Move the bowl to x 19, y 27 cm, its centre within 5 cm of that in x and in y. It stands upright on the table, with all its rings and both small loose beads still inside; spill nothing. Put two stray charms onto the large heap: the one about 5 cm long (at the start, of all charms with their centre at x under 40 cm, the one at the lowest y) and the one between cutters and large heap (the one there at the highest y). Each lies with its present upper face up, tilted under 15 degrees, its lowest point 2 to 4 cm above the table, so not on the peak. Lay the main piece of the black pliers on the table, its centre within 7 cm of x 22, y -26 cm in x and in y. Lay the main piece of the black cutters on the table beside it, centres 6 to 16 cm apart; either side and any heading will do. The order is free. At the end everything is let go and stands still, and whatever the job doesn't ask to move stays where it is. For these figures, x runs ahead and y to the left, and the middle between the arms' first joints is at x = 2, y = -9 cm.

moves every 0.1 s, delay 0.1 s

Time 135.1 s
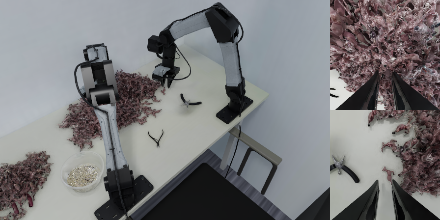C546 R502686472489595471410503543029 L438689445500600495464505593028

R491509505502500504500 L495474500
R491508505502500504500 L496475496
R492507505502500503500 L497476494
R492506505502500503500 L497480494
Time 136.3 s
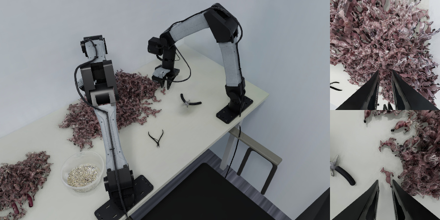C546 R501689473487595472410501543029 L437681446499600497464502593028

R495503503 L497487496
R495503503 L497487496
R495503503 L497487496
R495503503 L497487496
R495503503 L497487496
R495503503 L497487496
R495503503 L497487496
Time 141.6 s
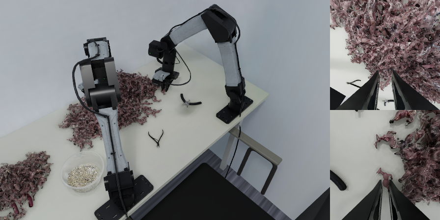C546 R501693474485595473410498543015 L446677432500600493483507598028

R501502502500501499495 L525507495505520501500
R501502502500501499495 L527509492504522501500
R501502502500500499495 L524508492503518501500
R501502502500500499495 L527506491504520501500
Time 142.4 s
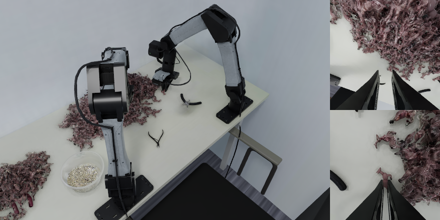C546 R501693474485595473410498543011 L462677420499600496521504598028

R501502502 L525508490503518500500
R501492502501501499500 L527507489503519500500
R500482501 L529508488504521500500
R500481501 L525508489503517500500
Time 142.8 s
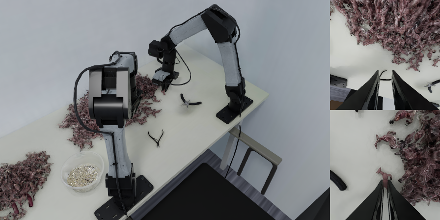C546 R501693474485595472410498543011 L470678414498600497539504592028

R500467501501502499500 L525509490503517500500
R502456500501503499500 L524510491503517500500
R503449499501504499500 L526513488502517500500
R494446493501508499500 L527513488502518500500
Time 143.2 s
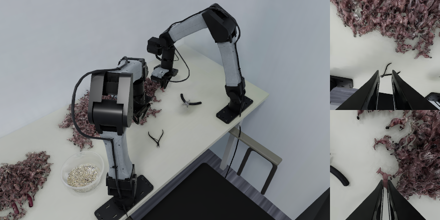C546 R499688475485595472410499544011 L478679408498600497555504584028

R485445487501511500500 L526514489503517500500
R481450485500513500500 L524514491503516500500
R477462477500514499500 L519513494503513499500
R474474474499517498500 L515512499503510499500
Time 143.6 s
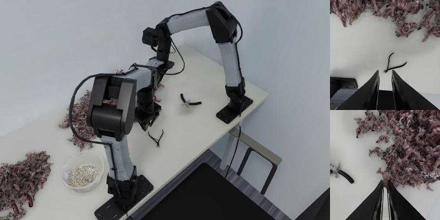C546 R493677474481595475414497551011 L486682401497600497568504573028

R469482474499519497500 L513511500503508499500
R465488475499520497500 L511510502503506500500
R463492478499521496500 L508508503503504500500
R463492479500521497500 L505506505503502500500
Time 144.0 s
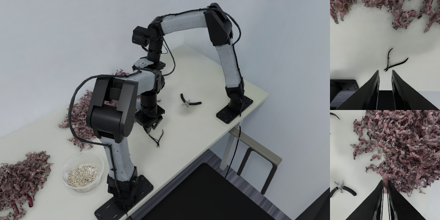C546 R482673466479595477422498563011 L488683400497600498573504568028

R461490480501521498500 L504506505503502499500
R461489479501522499500 L504506504
R462489479501522499500 L504506504
R463491479500522498500 L504506504
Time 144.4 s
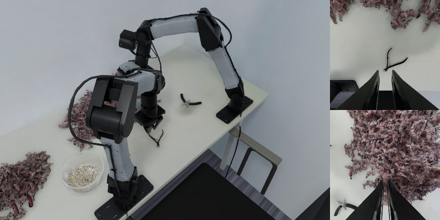C546 R469673460476595480434499575011 L488683400498600499574503568028

R463493480500521498500 L504506504
R465494481500520498500 L504506504
R473504483501518498500 L503505504
R481510486501515498500 L503504504
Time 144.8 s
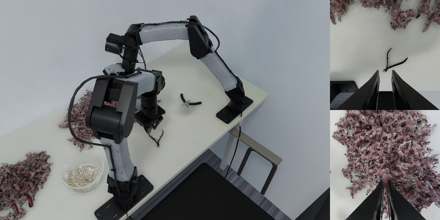C546 R455673454473595484447499585011 L489684400498600499574502568028

R488512490501512498500 L503504503
R488511495502508500500 L503504503
R488507497502506502500 L503504503
R488504497502504504500 L503504503
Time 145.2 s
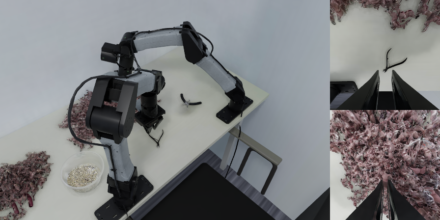C546 R454681451478596486456503590011 L489684400498600500574502567028

R487503496502503505500 L503504503
R489505496503502505500 L503504502
R491506496503501504500 L502504501
R491506496502501504500 L501503500
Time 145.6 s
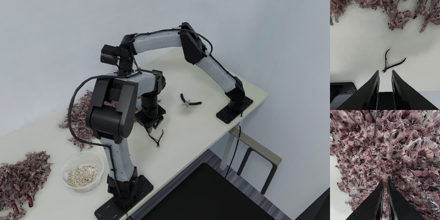C546 R453683452477596486458503591011 L489684401498600501574501567028

R490504496502501504500 L500503500
R490504496502501504500 L500503500
R492503496502501503500 L500502499
R493502496502501503500 L500502499
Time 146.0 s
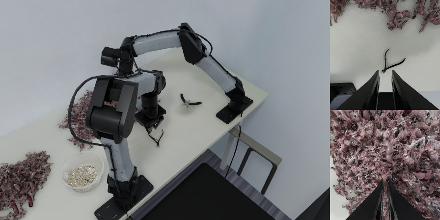C546 R453685452476596487457502590011 L489684401498600501574500567028

R493501496502501503500 L500502499
R493501496502501503500 L500502499
R493500496502501503500 L500502499
R493499496502501503500 L500502499
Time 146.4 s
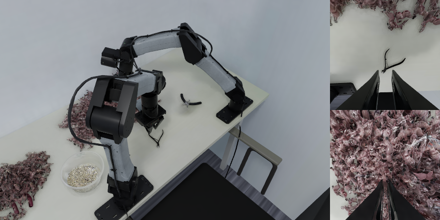C546 R453686452476596487457502590011 L489684401498600501574500567028

R493499496502501503500 L500502499
R493499496502501503500 L500502499
R493499496502501503500 L500502499
R493499496502501503500
R494499496502501503500
R495499496
R496499497
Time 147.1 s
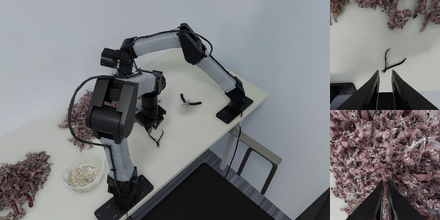C546 R452686451475596488458500591011 L489684401498600501574501567028

R496499497
R497499497
R497498497
R498499497
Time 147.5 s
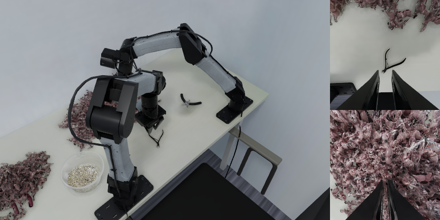C546 R452686451474596489459500591011 L489684401498600501574501567028

R498499497
R498499498
R498498498
R498498498
R498499498500499501514 L501504500
R499499498500499501509 L501508499
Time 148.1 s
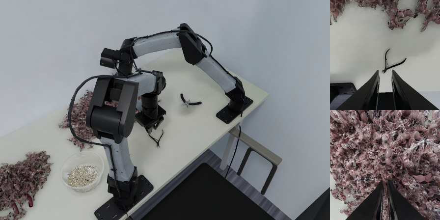C546 R451686451474596489459499591013 L489685401498600501574501567028

R499499498500499500505 L500515497
R500499498 L500518497
R501491498 L501520499
R502484498 L502519502
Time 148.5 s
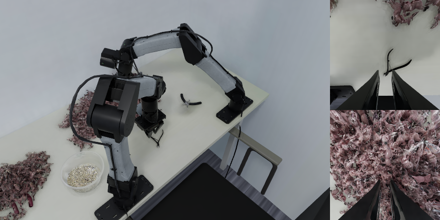C546 R451686451473596489459499591021 L489690399498600499575502566028

R502477498 L502515504
R502473499 L501511505
R503473500 L501507505
R507478500 L501505504
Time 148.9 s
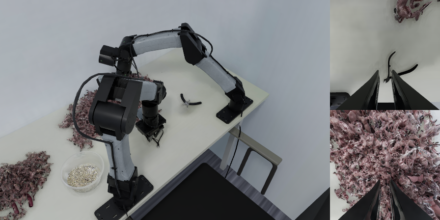C546 R449682451471595489458498591021 L489695399498600499575502566028

R510480500 L500504503
R509483500 L500503502
R508483500 L500503501
R508482500 L500504500
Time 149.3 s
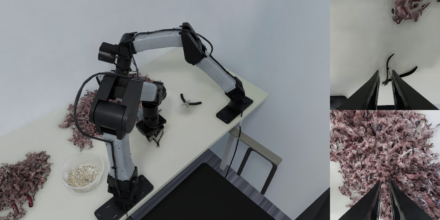C546 R450679451472595489458498591021 L490696400498600501575501566028

R507479500 L500505500
R507482500 L500504500
R507484500 L500502500
R507487500
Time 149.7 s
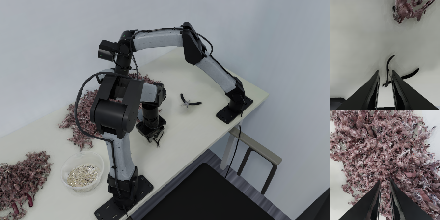C546 R450676451471595489458498591021 L490697400498600500575501566028

R507489500
R507490500
R506490500
R506490500
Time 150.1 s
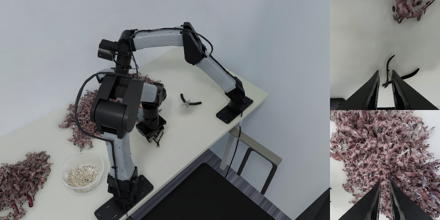C546 R450676451472595489458498591021 L490697400498600500575501566028

R506490500
R506490500
R506490500
R506490500
R506490500
R506490500
R505491500
R503493501
R502495501
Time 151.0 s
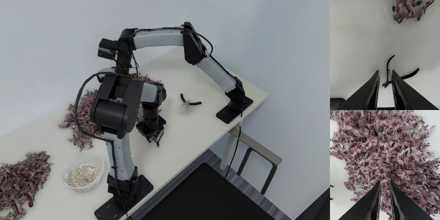C546 R451675450473596489458499591021 L490697400498600500575501566028

R502496501
R501496501
R501497501
R501496501
R501496501
R501496501
R500496501
R500496501
R500496501
R500496501
R500497501 L500501500500499500494
R500497501 L500500500500499500494
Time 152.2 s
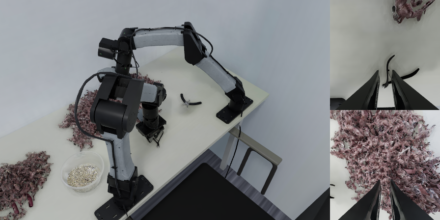C546 R451674450474596489458499591021 L490697400498600501575501566027

R500498501 L499500500500499501488
R500498501 L499501499499499501488
R500498501 L499500499499499501490
R500498501 L499500500500499500492
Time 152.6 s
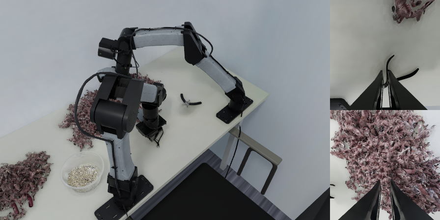C546 R451674450474596489458499591021 L490697400498600501575501566012

R500498501 L499500500500499501494
R500498501 L499501500499499501495
R500497500 L499500500
R500498501
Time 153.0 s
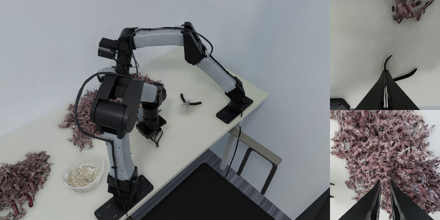C546 R451674450474596489458499591021 L490697400498600501575501566003

R500498501
R500498501 L499500500499499501504
R509493505500503500500 L500490500
R517488510500506500500 L500481500
R529482516500509500500 L501467501
R533472522500512502500 L502455503
R530466526501513504500 L501451502
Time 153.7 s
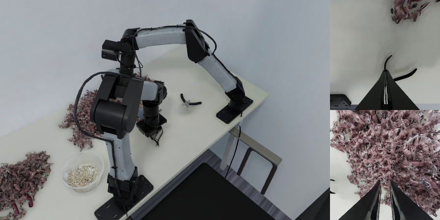C546 R459675451480597488461503592021 L490694400498600500575502567003

R527469528502515505500 L508456505
R530477527502515504500 L515463508
R533484526501515502500 L522469513
R534486528501516503500 L525482517
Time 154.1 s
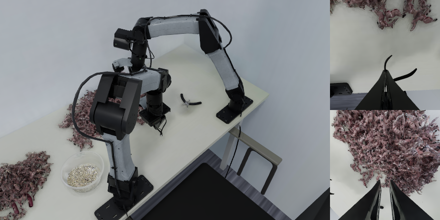C546 R471667458479597491472503596021 L495683405499600503575499566003

R533486530502516504500 L525493518497498501500
R534487529502516503500 L526497519497498501500
R533487529503516504500 L528497521498497501500
R533489528503516503500 L530495523
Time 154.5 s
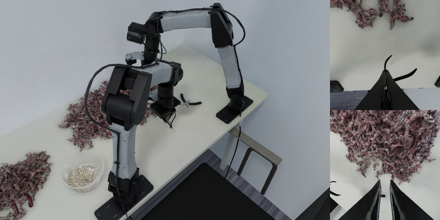C546 R483665465480598494486504599021 L504682412499600501575500566003

R536490528502516503500 L530496523
R535490528502516503500 L528497522
R537491528502516502500 L527499522
R537492527503515501500 L526500521
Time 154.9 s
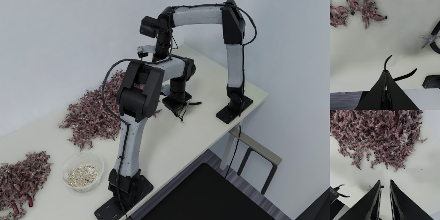C546 R496662473480598497501503600021 L516684422499600502575499566003

R539493525502515501500 L520505516
R541494525502515500500 L515510510498499502500
R541494524502515500500 L510512506498499502500
R531495516502511499500 L506507504
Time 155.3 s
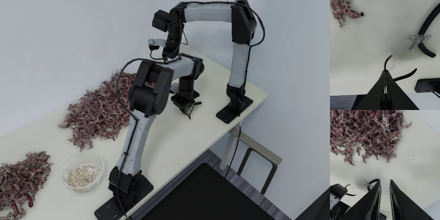C546 R507660482479598501516502599021 L523688428499600501575500567003

R529497512501509498500 L504506505
R528499509500508498500 L502504506
R531500510500509497500 L503506507
R529499509500508498500 L503507507
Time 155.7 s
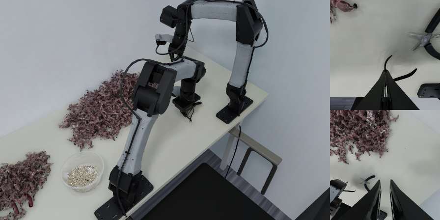C546 R514659487479598504525501597021 L524691427497600499574503567003

R524499506500506498500 L502508506
R520500503500505498500 L502506505
R518500501500504498500 L501507503
R517501501500503498500 L500509502
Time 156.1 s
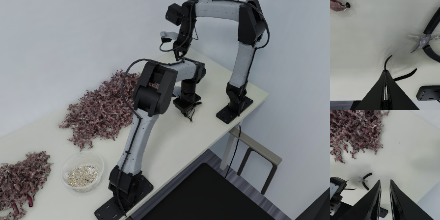C546 R519658490480598505531501595021 L525693429498600500574501567003

R518500502500503498500 L500510502
R518500503500503498500 L500511502
R518500502500503498500 L500510502
R516500500501502498500 L500508502
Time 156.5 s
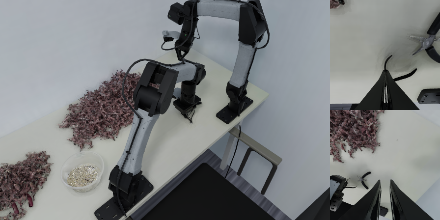C546 R521658491481598506534501594021 L525695429498600500574501567003

R513501498 L500505502
R511501498 L500504502
R510501498 L500503501
R510502498 L499503501
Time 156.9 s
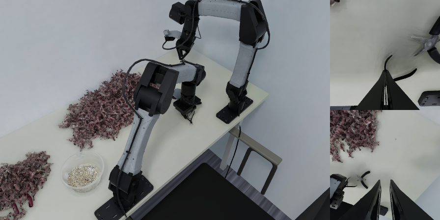C546 R522658491481598506535501594021 L525696429498600500574501567003

R510501498 L499502500
R510501498 L499502500
R510501498 L499502500
R510501498 L499502501
R510501498 L500502501
R508501498 L500502501
R505501499 L500502501
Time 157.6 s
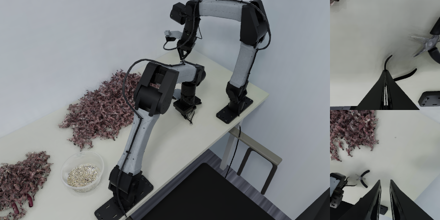C546 R524658491482598506535500594021 L525697429498600500574501567003

R502501500 L499501501
hold
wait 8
L500500501500500500521
L500500501500500500521
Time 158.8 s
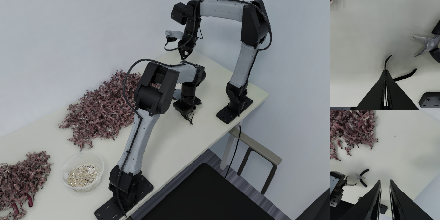C546 R525658491482598507535500594021 L525697429498600500574502567006

L500500501500500500513
hold
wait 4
L500489501
L500478501
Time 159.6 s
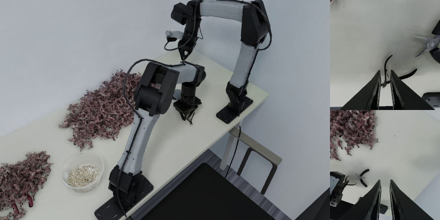C546 R525658491482598507535500594021 L525697429498600500574502567023

L499459499500500500505
L496444494498500501505
L487436480497500502508
L480432467497500502506
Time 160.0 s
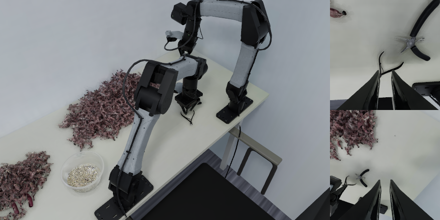C546 R525658491482598507535500594021 L527688432499600503574499567028

L471438453496500502508
L468441448498500501506
L473457455498500501505
L480472467
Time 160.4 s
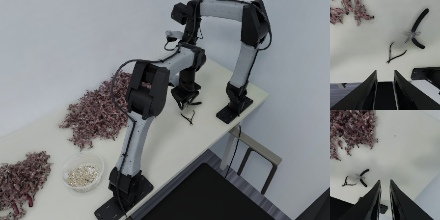C546 R525658491482598507535500594021 L521673423499600502574500567037

L486483478
L487488480
L488485480
L489483483
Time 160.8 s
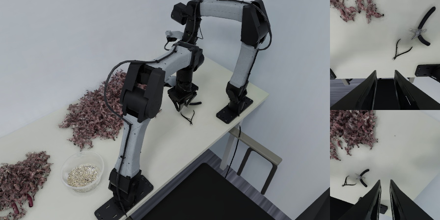C546 R525658491482598507535500594021 L519671419498600500574502567039

L490482485
L491484486
L492486487
L492486487
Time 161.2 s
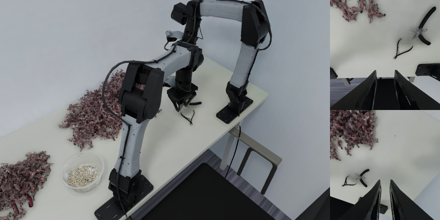C546 R525658491482598507535500594021 L518670418498600500574501567039

L492486487
L492486487
L492486487
L492486487
L492486487
L493487489
L495491493
L497497496
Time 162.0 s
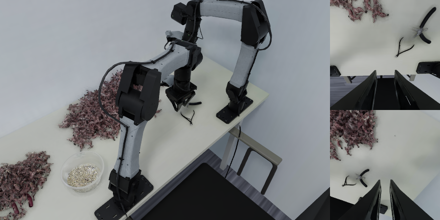C546 R525658491482598507535500594021 L517666415498600501574501567039

L498501498
L499502499
hold
hold
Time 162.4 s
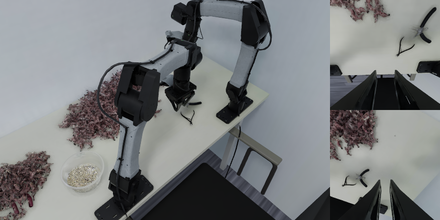C546 R525658491482598507535500594021 L516666415498600500574501567039

hold
hold
hold
hold
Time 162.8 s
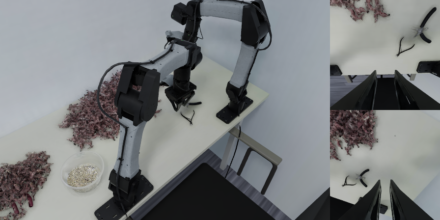C546 R525658491482598507535500594021 L516666415498600500574501567039

hold
hold
hold
hold
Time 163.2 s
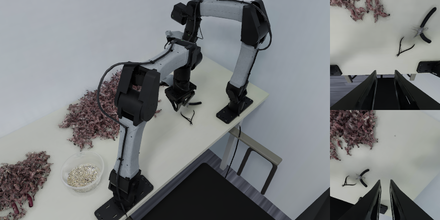C546 R525658491482598507535500594021 L516666415498600500574501567039

hold
hold
hold
